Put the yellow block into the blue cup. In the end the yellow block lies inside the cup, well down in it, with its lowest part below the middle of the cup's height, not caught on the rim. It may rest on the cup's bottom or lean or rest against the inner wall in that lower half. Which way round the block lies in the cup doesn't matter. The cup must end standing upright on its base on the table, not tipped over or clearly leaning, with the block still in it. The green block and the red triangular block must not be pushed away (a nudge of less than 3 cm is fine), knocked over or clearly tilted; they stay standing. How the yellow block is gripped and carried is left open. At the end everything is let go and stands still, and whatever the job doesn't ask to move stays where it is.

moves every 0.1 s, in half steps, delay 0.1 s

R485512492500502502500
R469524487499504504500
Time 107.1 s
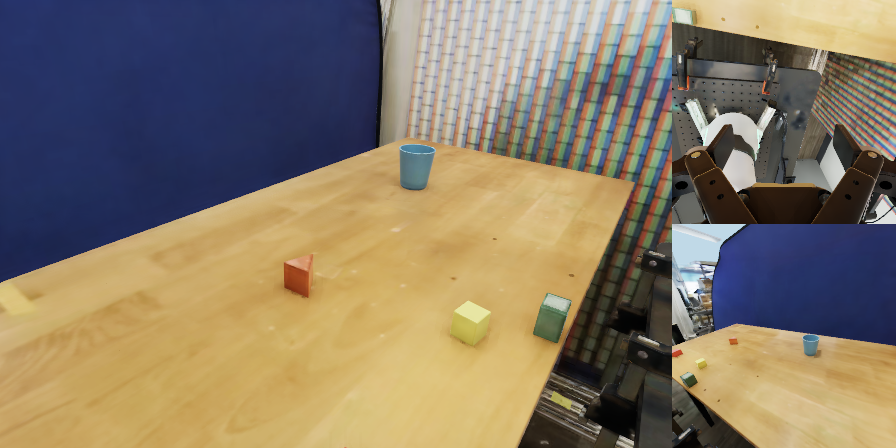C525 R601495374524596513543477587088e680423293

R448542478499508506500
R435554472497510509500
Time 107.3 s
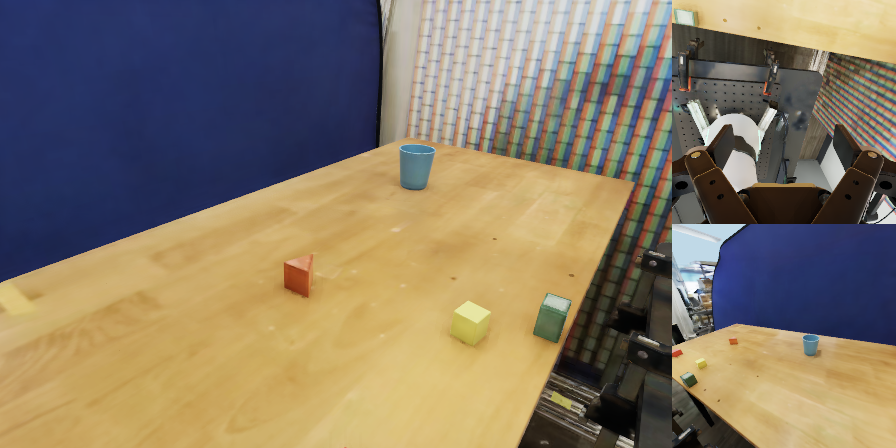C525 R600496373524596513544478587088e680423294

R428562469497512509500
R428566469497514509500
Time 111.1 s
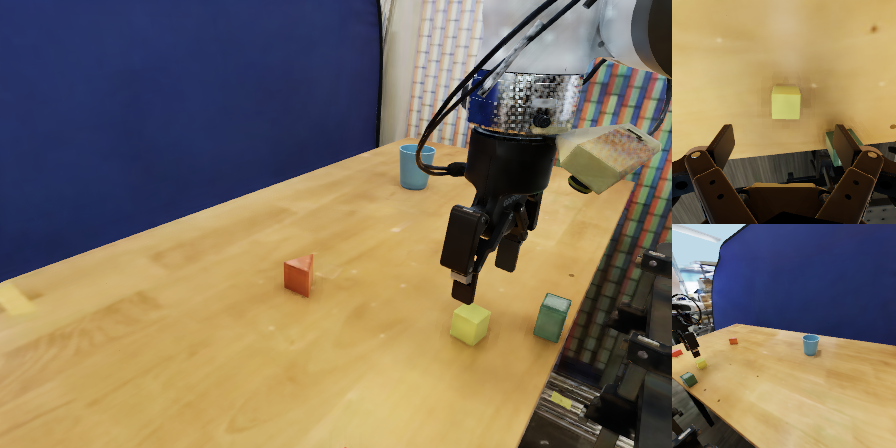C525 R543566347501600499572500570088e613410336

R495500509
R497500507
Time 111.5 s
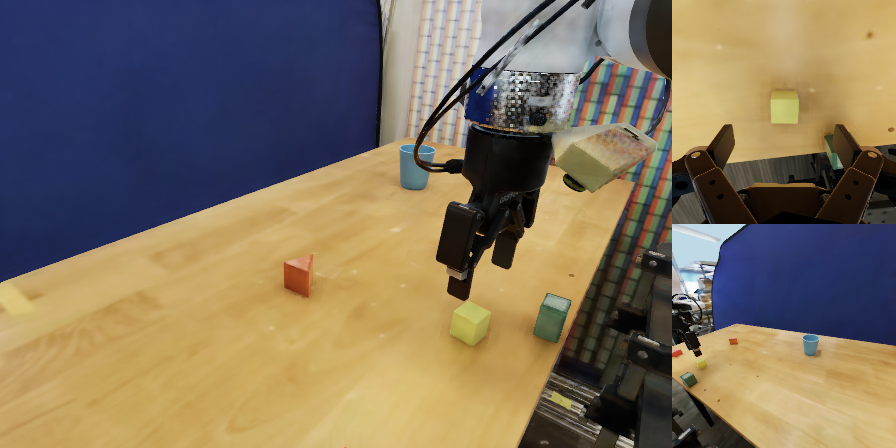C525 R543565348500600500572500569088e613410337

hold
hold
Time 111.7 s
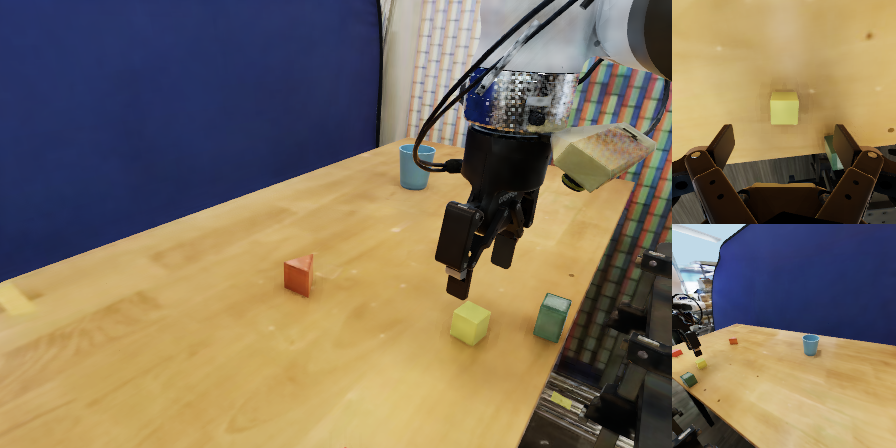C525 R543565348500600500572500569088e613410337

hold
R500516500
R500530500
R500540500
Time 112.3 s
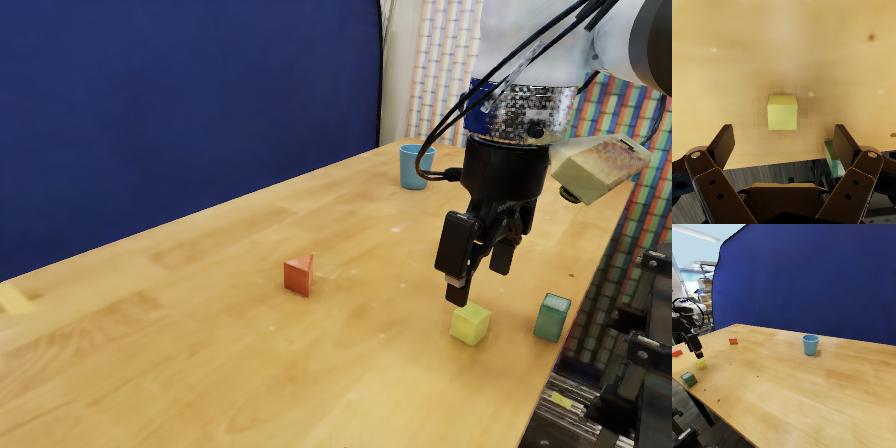C525 R543569349500600500572500569088e611412339

R495524495
R495522495
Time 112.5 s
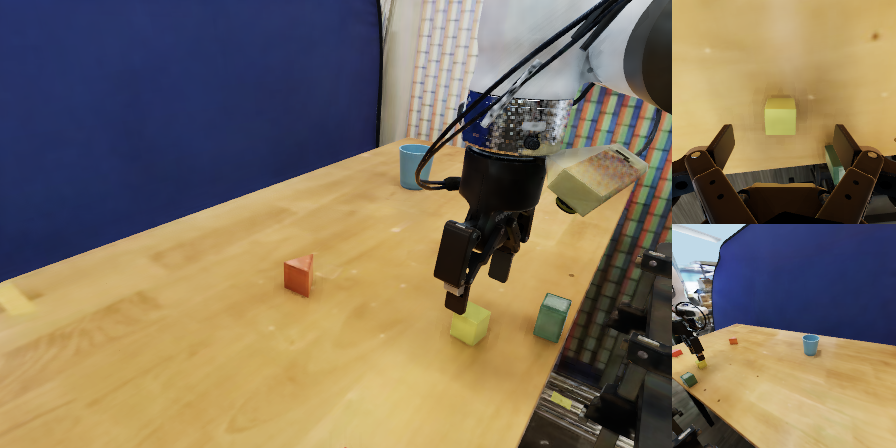C525 R543571349500600500572500569088e608413341

R495520495
R497520494
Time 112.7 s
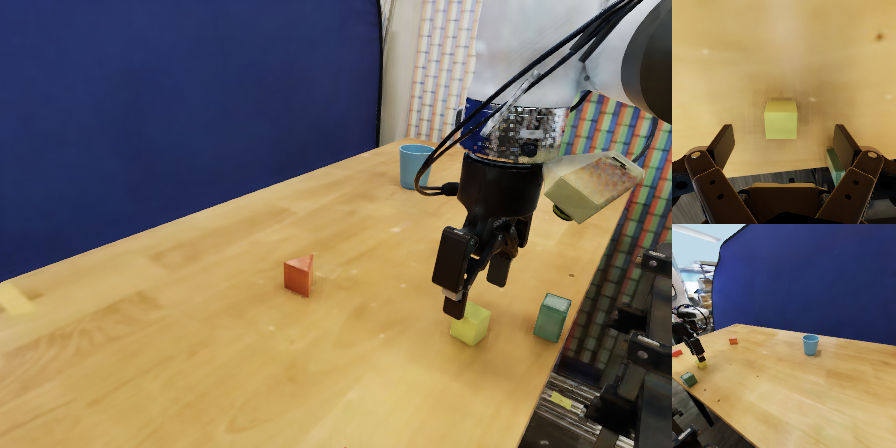C525 R543573349500600499572501569088e607414342

R497520494
R497518494
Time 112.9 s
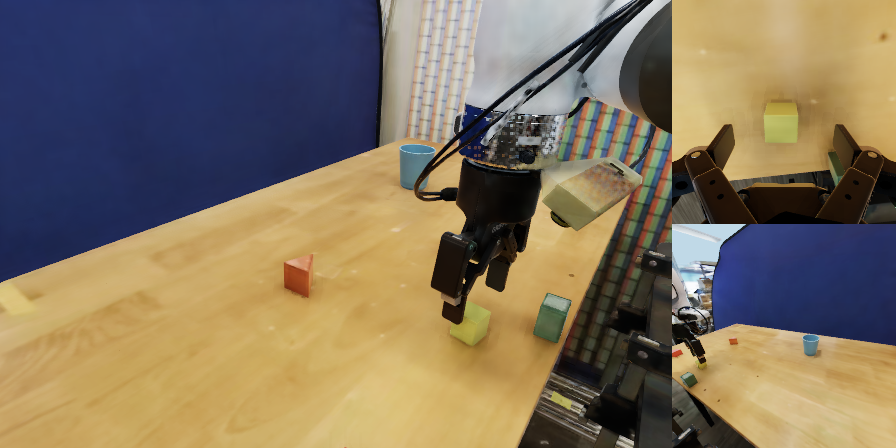C525 R543574349500600499572501569088e606415342

R497512494
R497506494
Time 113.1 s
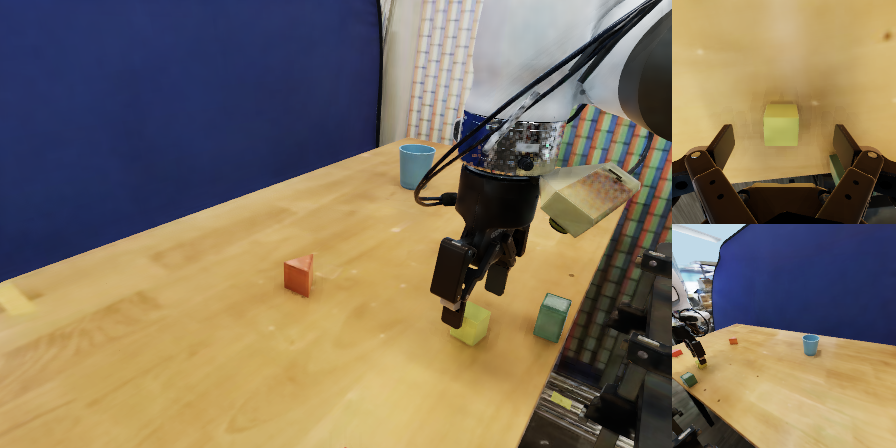C525 R543575349500600499572501569088e604415343

R497502496502500500460
R497498496502500500460
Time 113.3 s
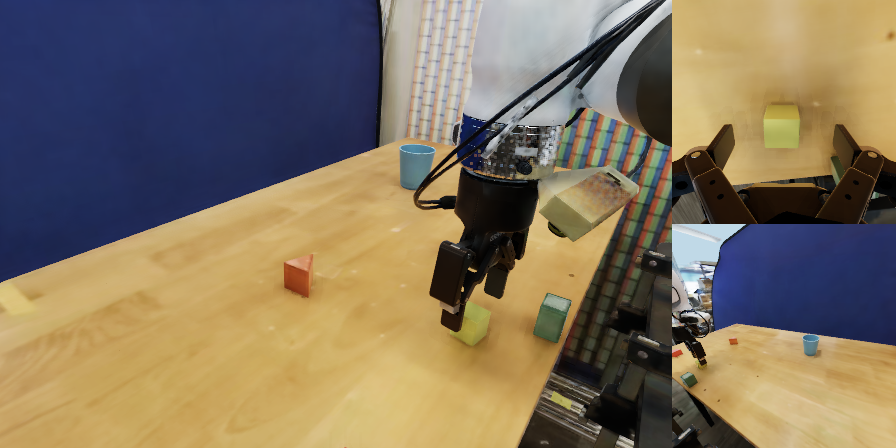C525 R543576349500600499572501569087e604416343

R499498496502500500460
R500498498500500500460
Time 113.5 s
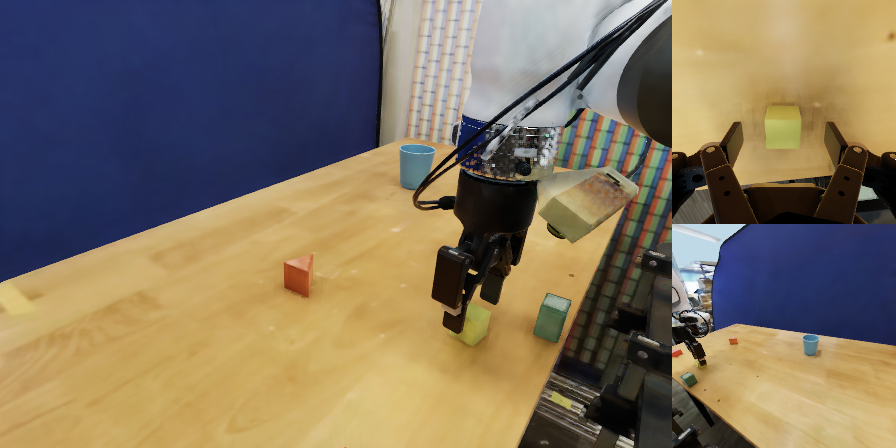C525 R542576348500600500572500569070e603416343

R502498500500500500460
R502498502500500500460
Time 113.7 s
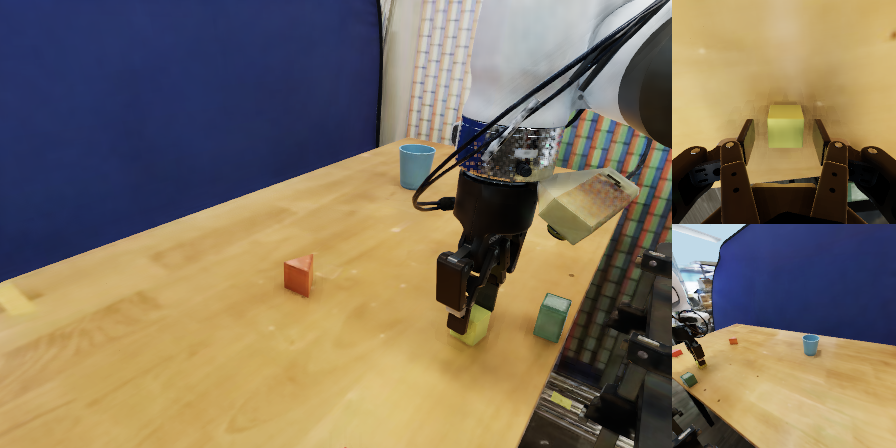C525 R542576348500600500572500569051e603416343

R502498502500500500460
R502498502500500500465
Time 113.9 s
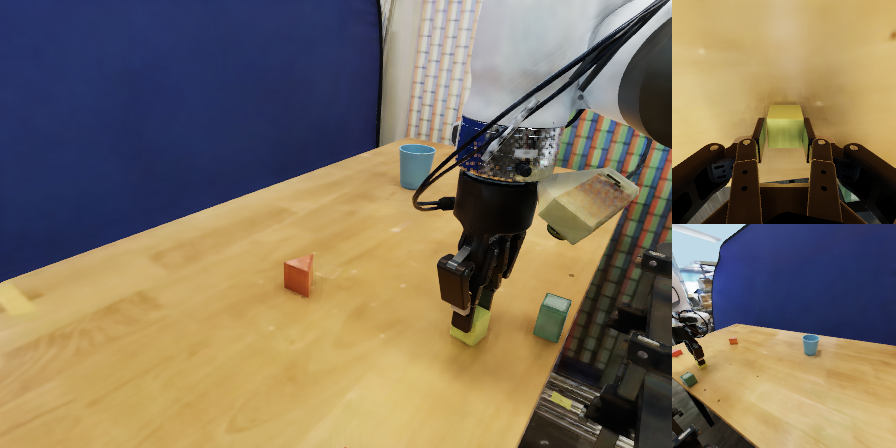C525 R542576348500600500572500569033e603416343

R502498500500500500470
R502498500500500500470
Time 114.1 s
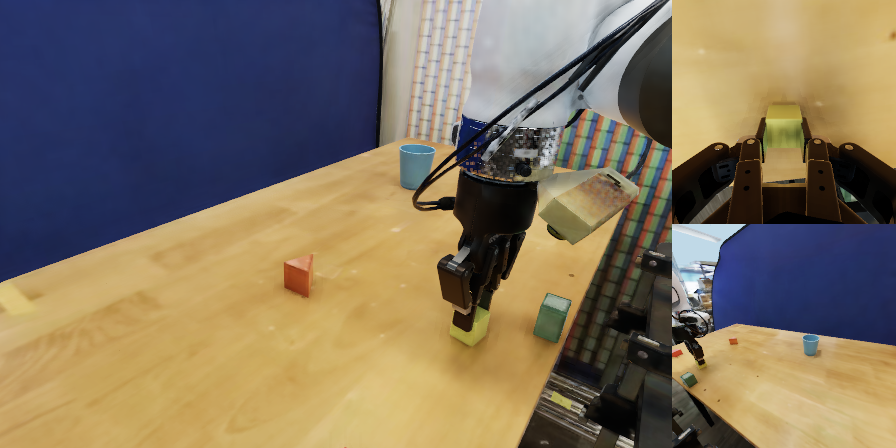C525 R542576348500600500572500569031e603416343

R502498500500500500470
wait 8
R501478508
R503458516
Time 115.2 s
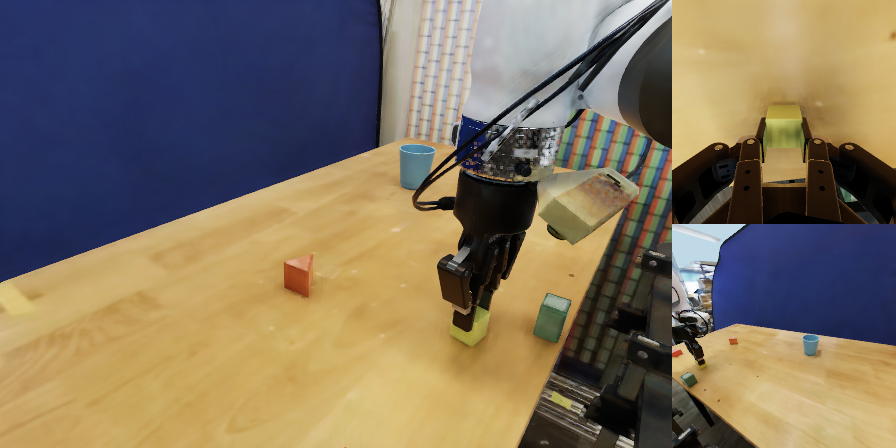C525 R542576348500600500573500569031e604416343

R504440536
R509430555
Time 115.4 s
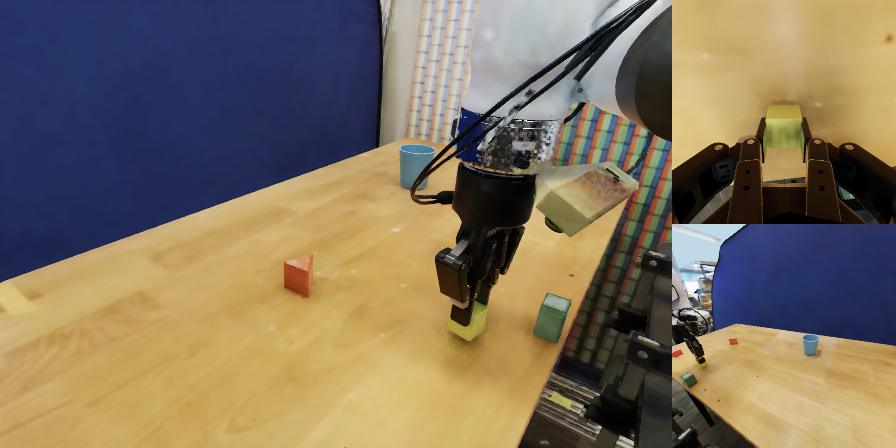C525 R541574349499600500573501568031e605415342

R514432573
R515438583
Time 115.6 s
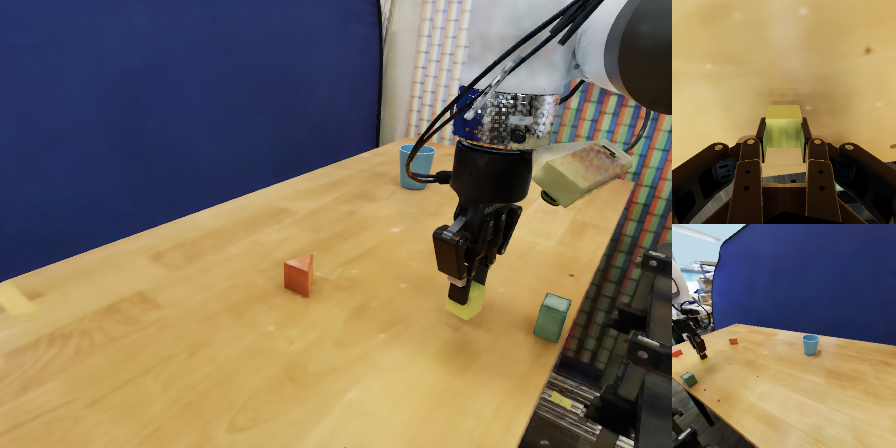C525 R541569353499600500574501568031e610413341

R514448585
R512456585
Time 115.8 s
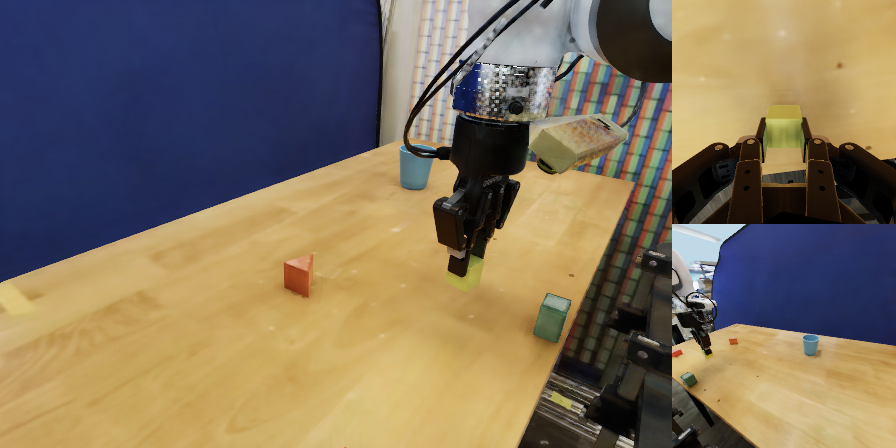C525 R542564360499600501574500568031e614411340

R506464586497496496490
R503468591497496496490
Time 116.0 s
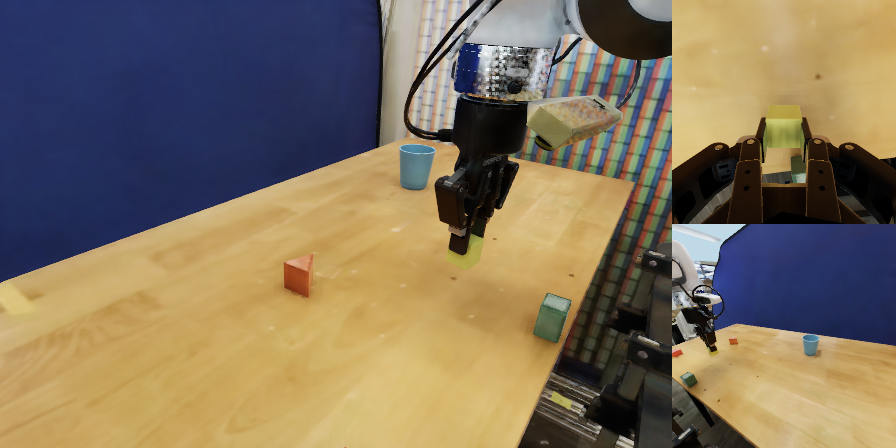C525 R543561366499600501574500568031e616410339

R499472593497496496490
R499474595496496499490
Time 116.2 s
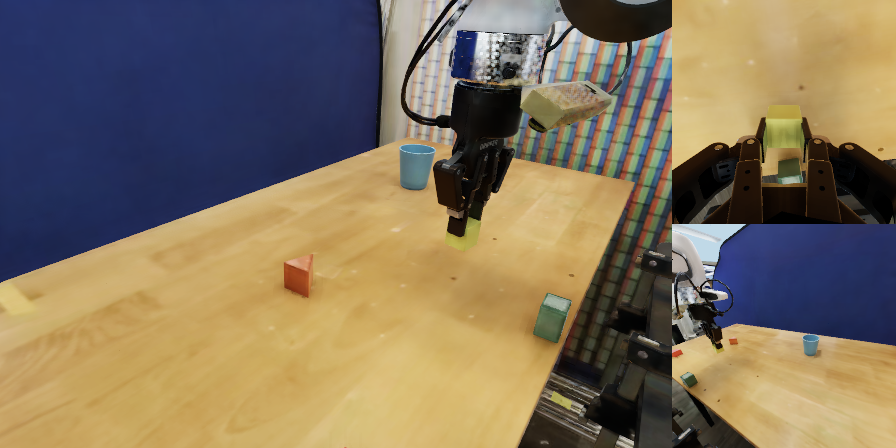C525 R544558373499600501573500568031e618409340

R497478596496496499490
R497480596496496499490
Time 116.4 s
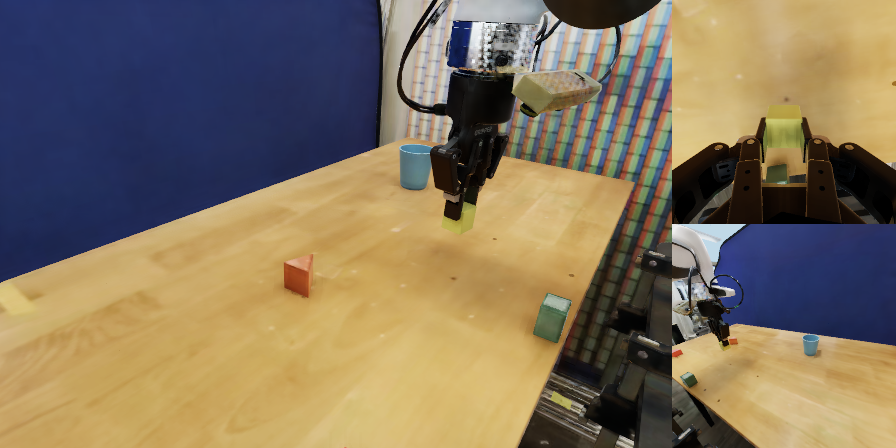C525 R544556380499600502573500568031e618409341

R497484596495496497490
R495490596495496497490
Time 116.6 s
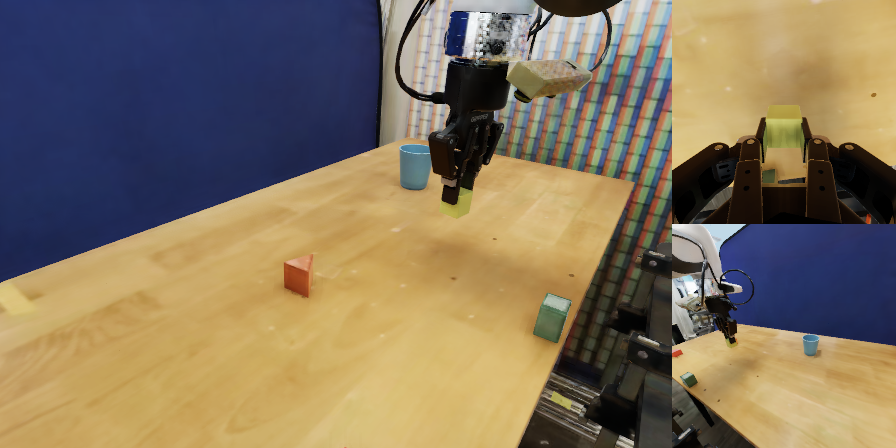C525 R545554388499600502573499568031e619409342

R494496598495496497490
R494500600493496497490
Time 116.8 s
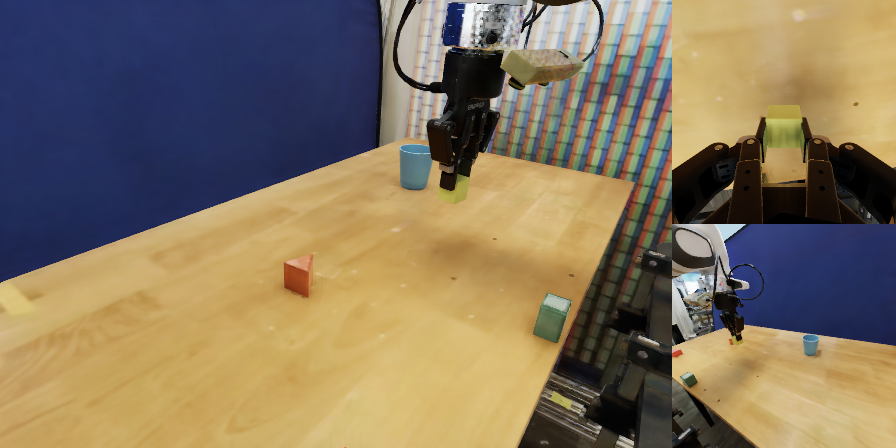C525 R545552394499600502573499568031e619410343

R494504602493496497490
R493504605493496497490
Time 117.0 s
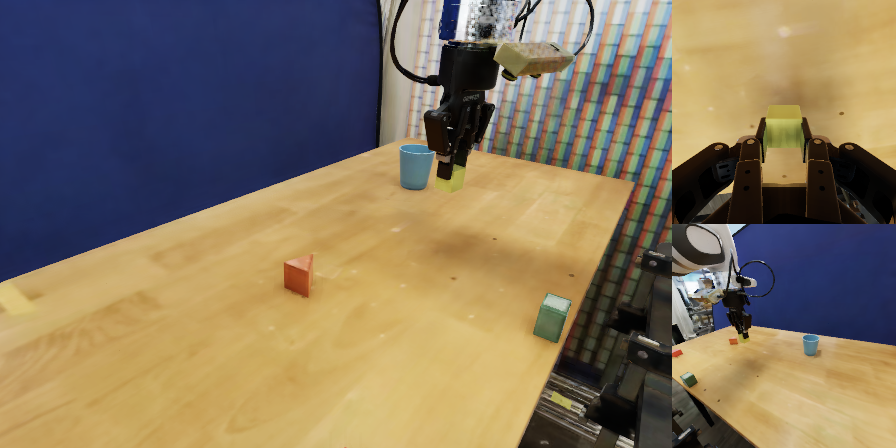C525 R546550401499600502574499568031e619410346

R493506605494496499490
R493508605496496499490
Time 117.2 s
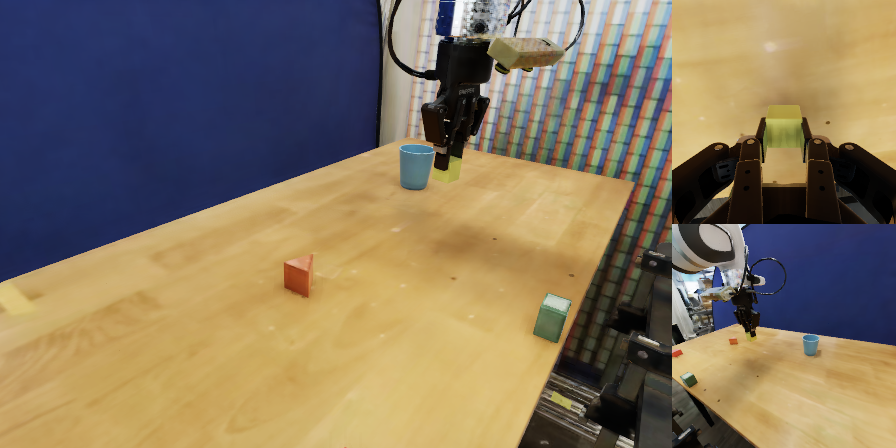C525 R546549409499600502574499568031e618411349

R493510605495496497490
R493510605493496497490
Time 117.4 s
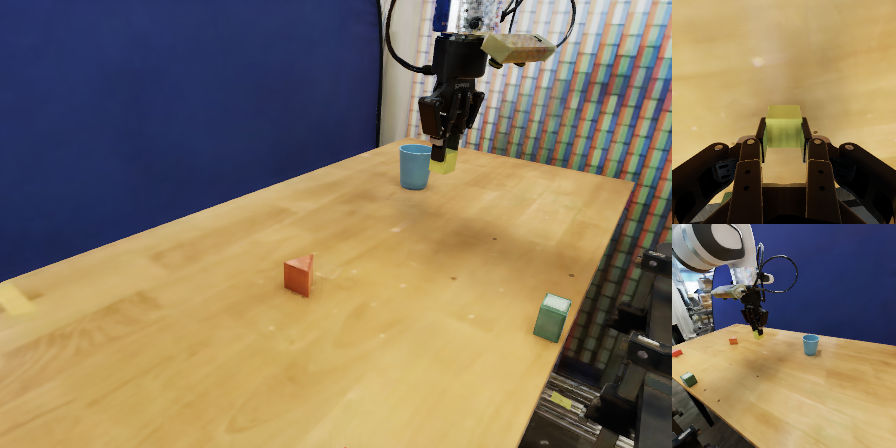C525 R546549416499600502574499568031e617412351

R493512607493494497490
R493514608495494497490
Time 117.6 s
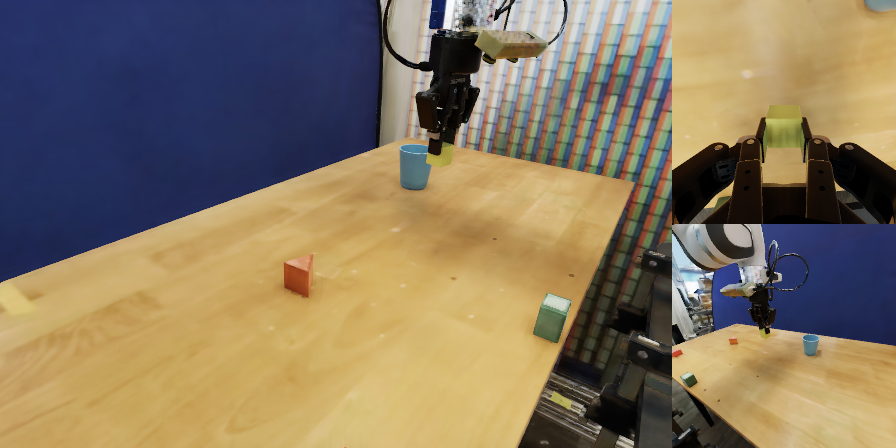C525 R546548423499600502574499568031e616414355

R493516608496496499490
R495518608496496499490
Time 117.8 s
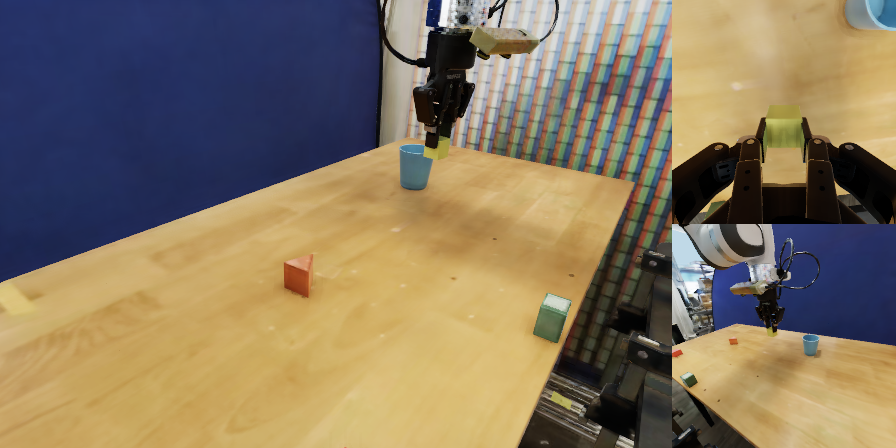C525 R547547431499600502573499568031e615416358

R495520608493496497490
R496522610493496497490
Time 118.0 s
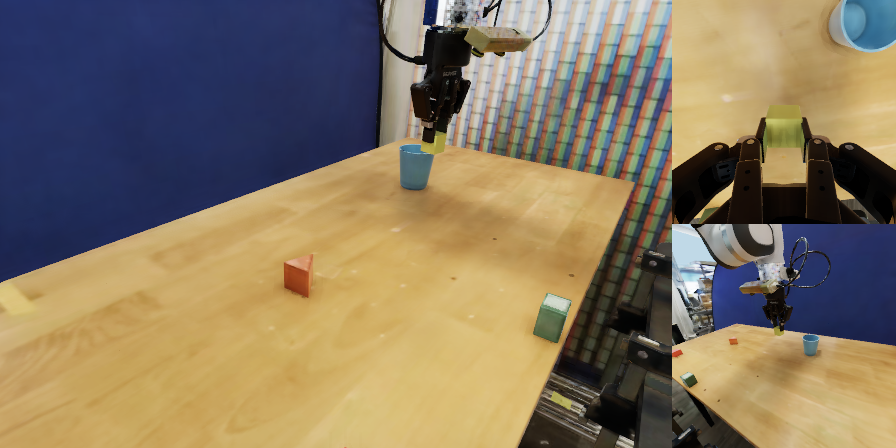C525 R547547438499600502574499568031e614418361

R494524610493496497490
R494526610496494499490
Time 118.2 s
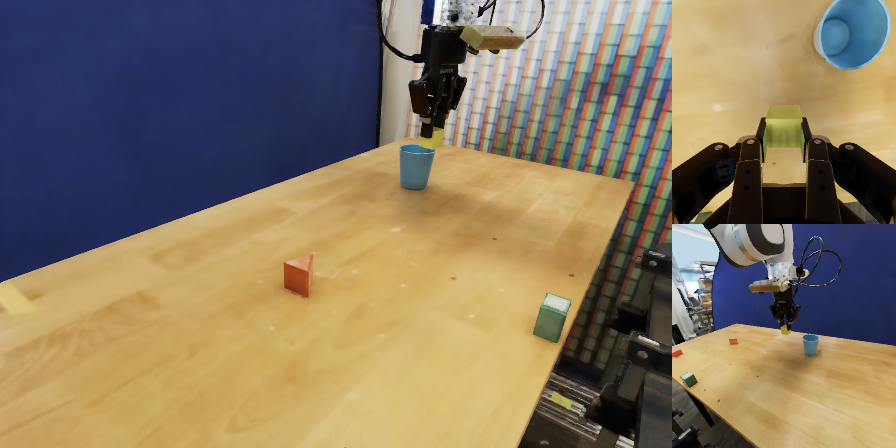C525 R547547445499600502574499568031e613420365

R493526580496494499490
R494528574496496499490
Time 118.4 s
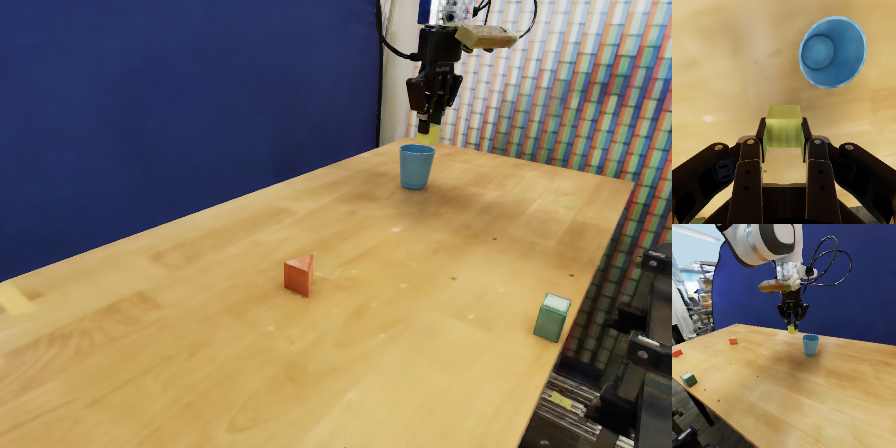C525 R547547452499600502573499568031e612423369

R494528566494496499490
R496526565494496499490
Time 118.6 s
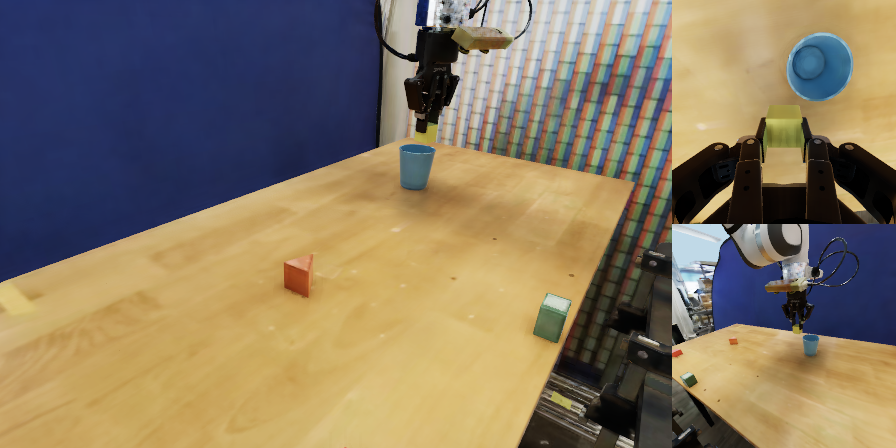C525 R547548457499600502573499568031e611425372

R497524555496496499490
R498526549496496499490
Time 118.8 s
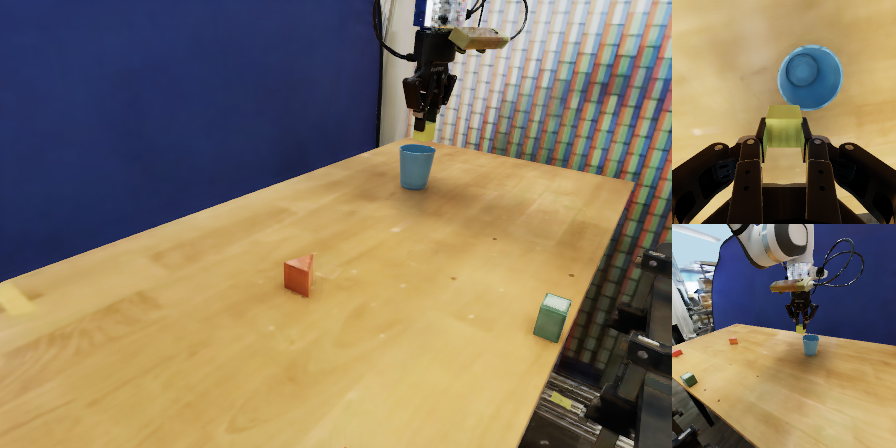C525 R547548461499600502573499568031e610427374

R497526541496496499490
R498526537494496499490
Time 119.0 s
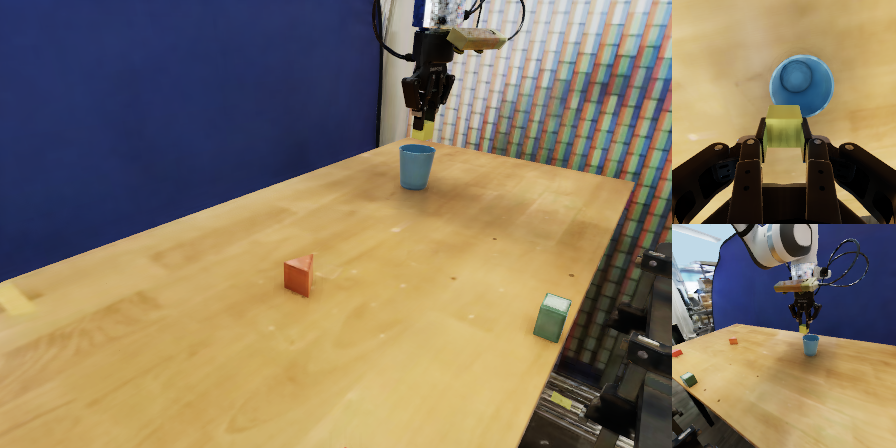C525 R547548464499600502573499568031e610429375

R498524535494496499490
R499524533496496499490
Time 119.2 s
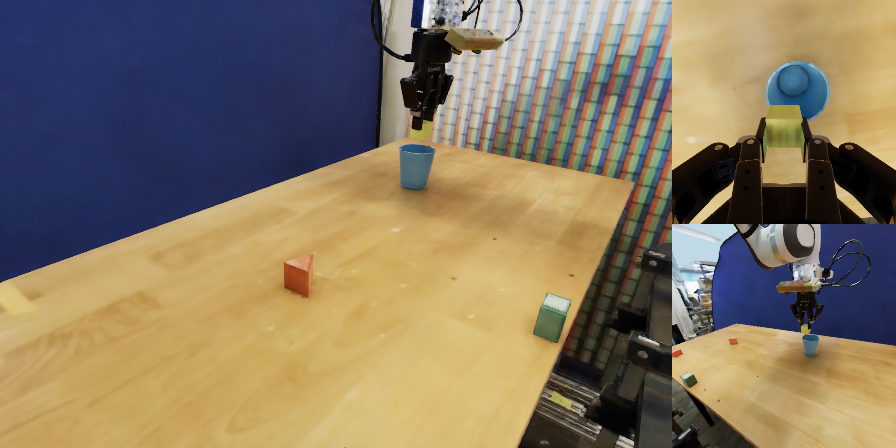C525 R547548466499600502573499568031e609430377

R499524531496496499490
R501526528496496499490
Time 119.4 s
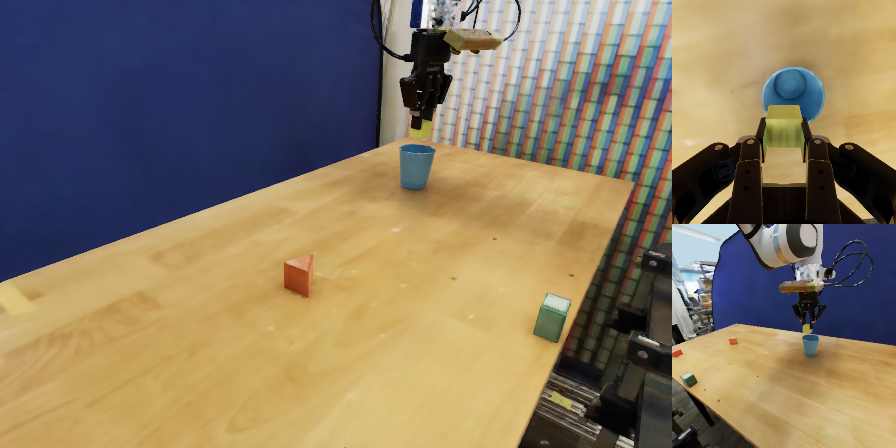C525 R547549467499600502573499568031e609431378

R500526526496496499490
R501524520496496499490
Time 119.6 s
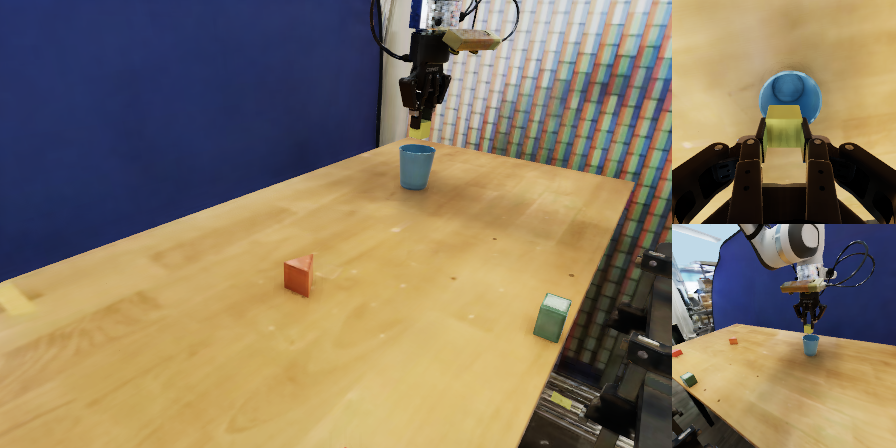C525 R547549469499600502573499568031e609432378

R503522516494496499490
R502522512494496499490
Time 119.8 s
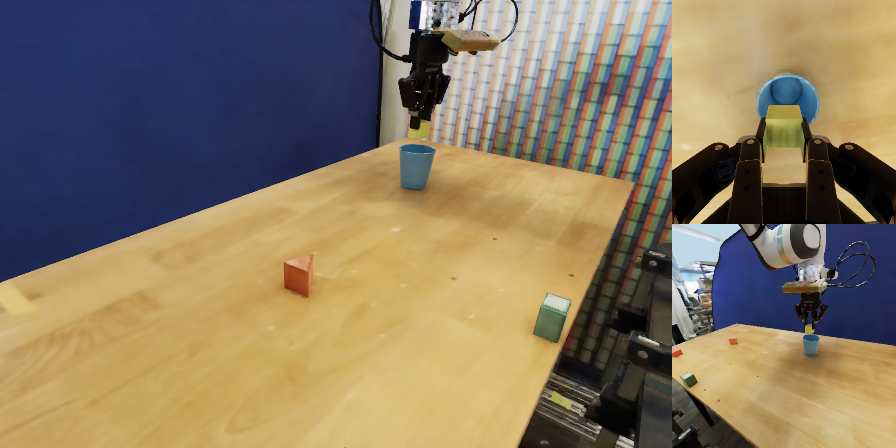C525 R547549470499600502573499568031e609433379

R502520510496496499490
R501522508496496499490
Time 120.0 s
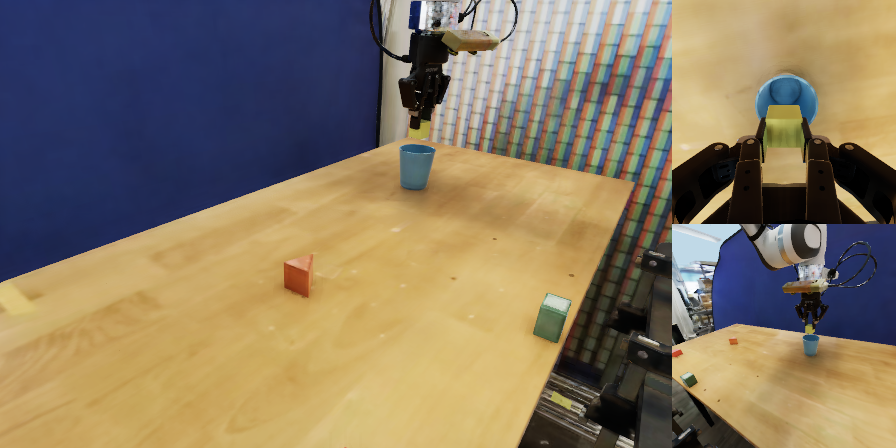C525 R547549470500600502573499568031e609433379

R501522508496496499490
R501520508
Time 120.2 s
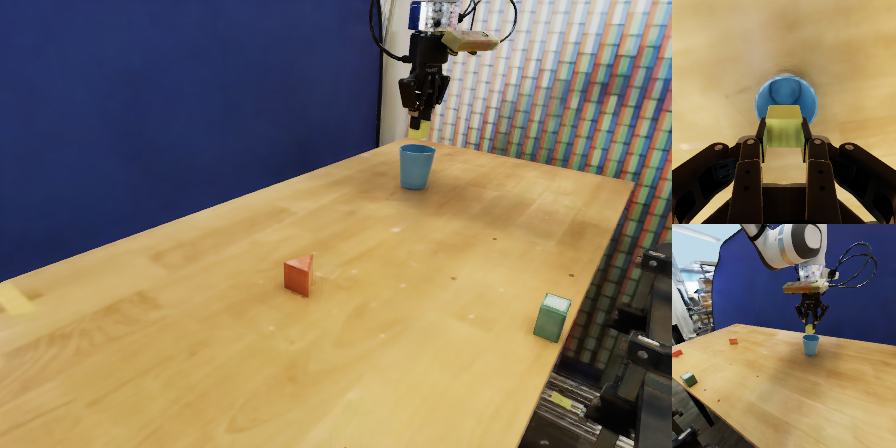C525 R547550470500600501573499569031e608434380

R499514506
R499506504
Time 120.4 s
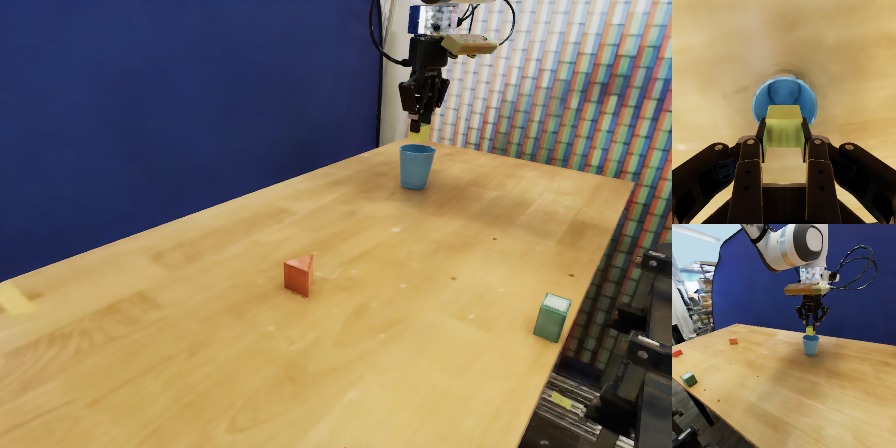C525 R547551471500600500572499569031e608435381

hold
R497496496
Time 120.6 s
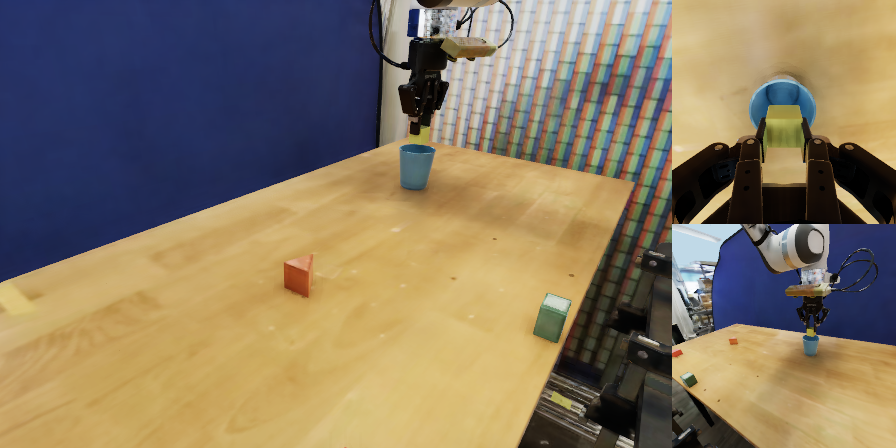C525 R547552471501600500572500569031e608436381

R497496496
R499496494
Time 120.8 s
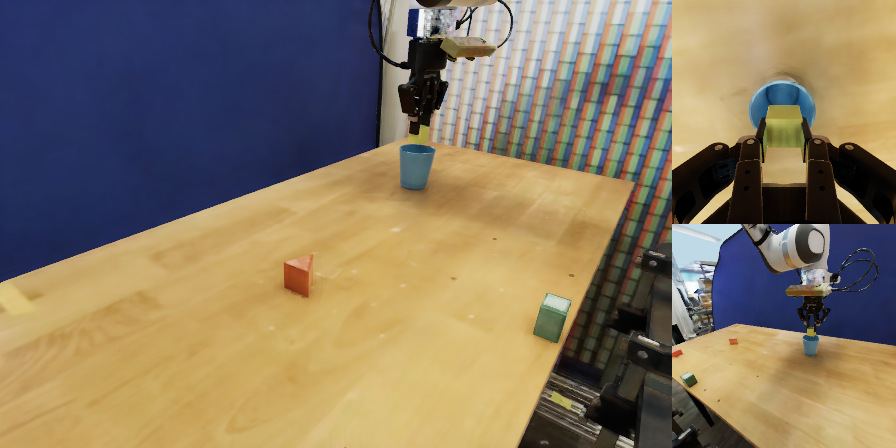C525 R547552472500600500572500570031e608436382

R499498494
R501498496
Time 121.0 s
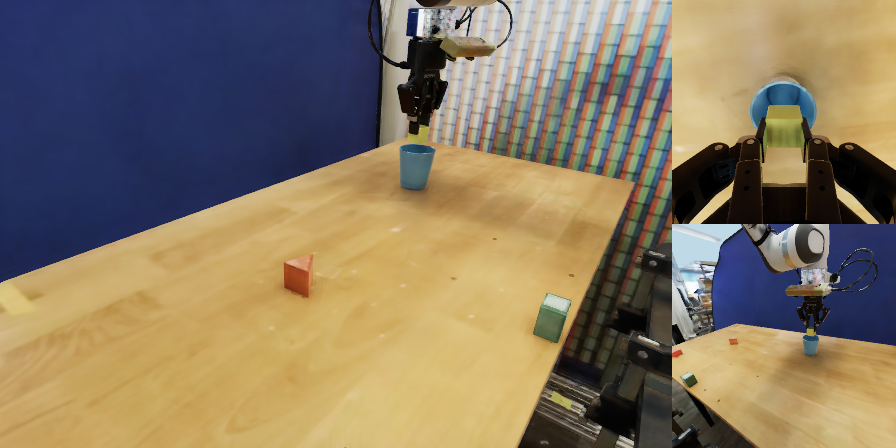C525 R547552472500600500572500570031e608436382

R501498496
R504498497
R504498497
R504498497
R501498496
R501498496
R501498496
R501498496
R503498495
R504498497
hold
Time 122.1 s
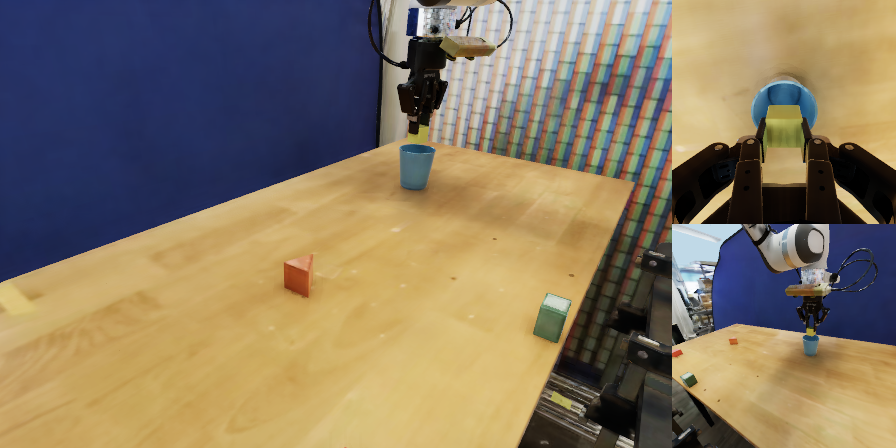C525 R547552471500600500572500570031e608436381

hold
hold
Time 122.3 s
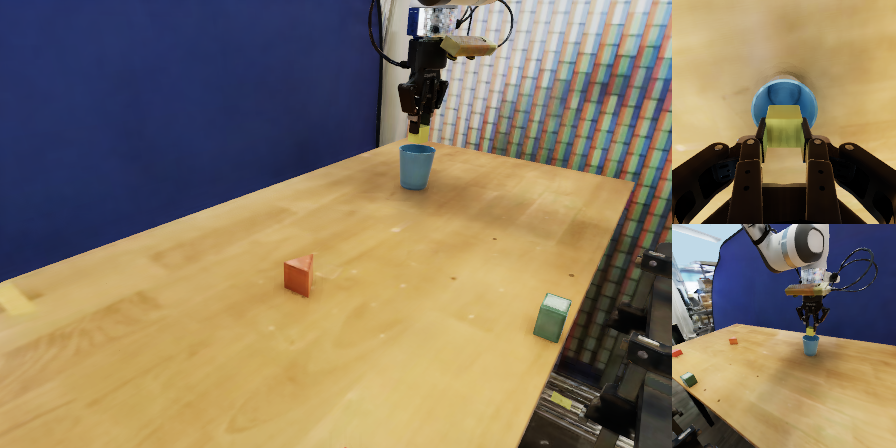C525 R547552471500600500572500570031e608435381

hold
hold
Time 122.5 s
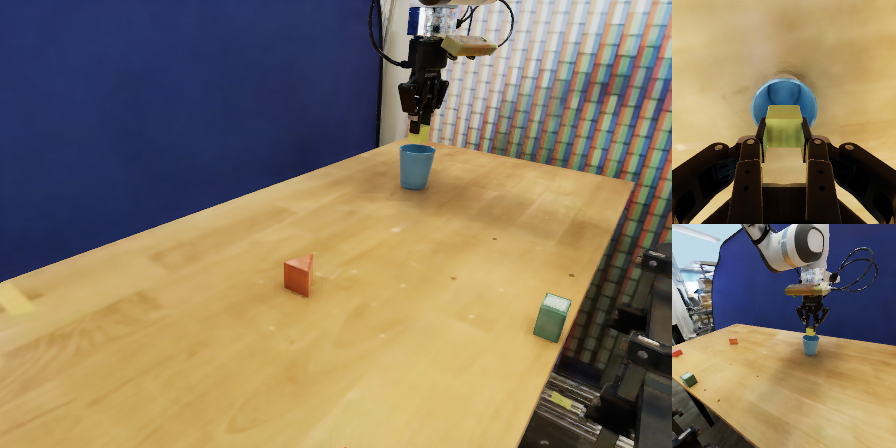C525 R547552471500600500572500569031e608435381

hold
R498506502
R498512502
R500518502
R499524504
R499526506
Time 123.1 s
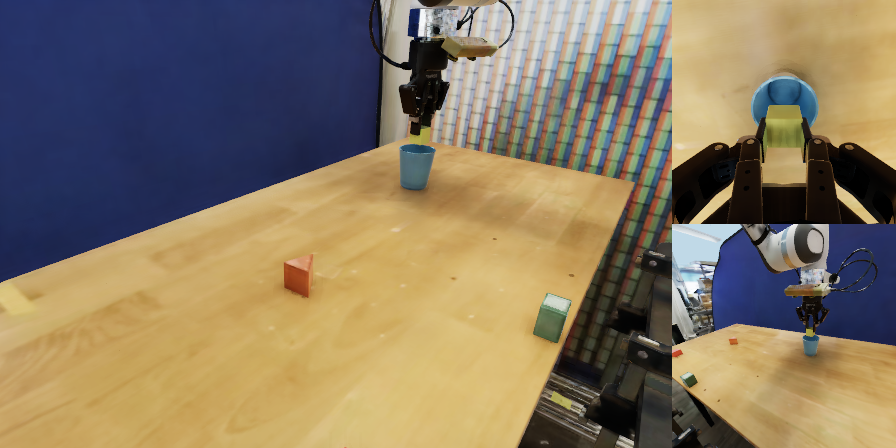C525 R548552470501600499572500569031e608435381

R495524509
R494526511
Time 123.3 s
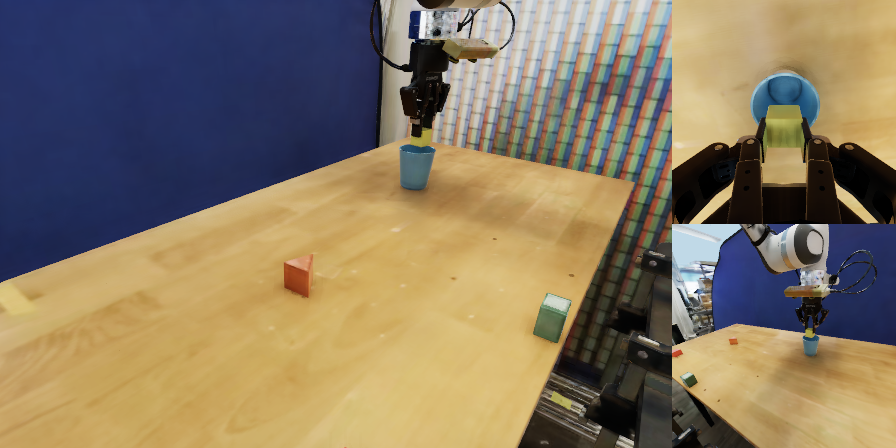C525 R548553470501600499572500569031e608435381

R492530513
R492532513
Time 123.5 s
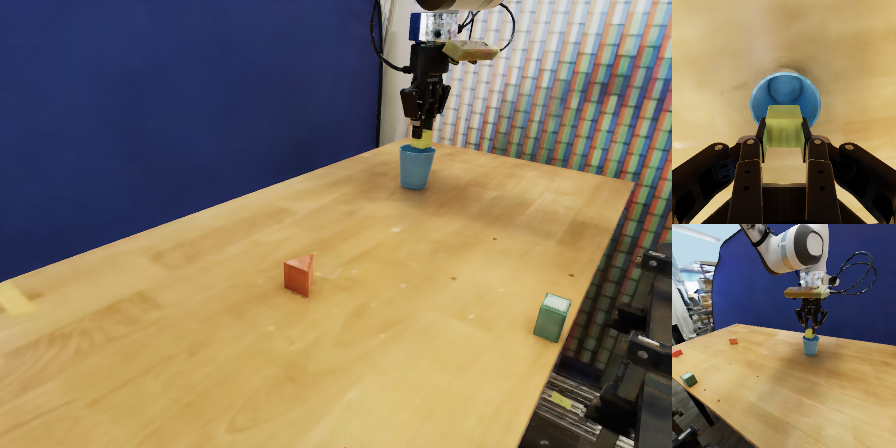C525 R548554469501600498572500569031e608436381

R492534515
R492534515
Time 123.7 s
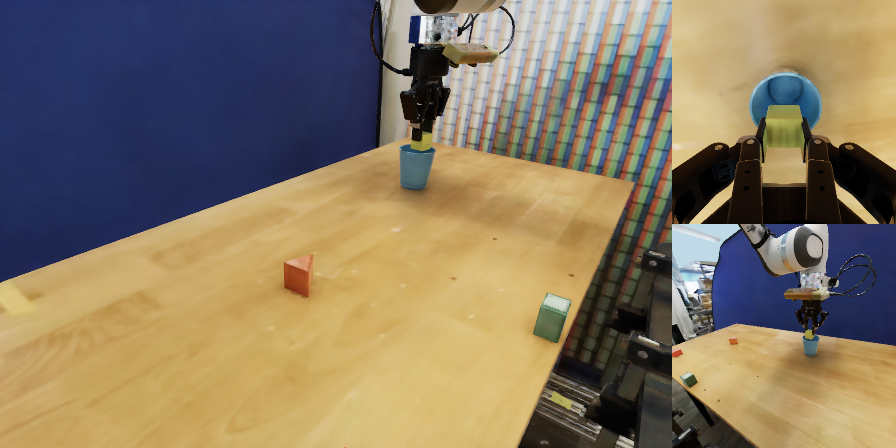C525 R548555469501600498572500569031e608436382

R492530515
R492530515
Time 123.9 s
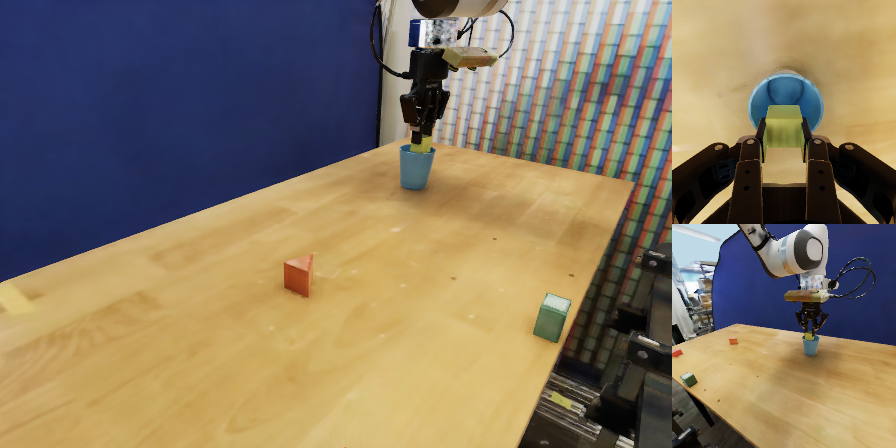C525 R548557469501600498572501569031e608437382

R492530515
R492532515
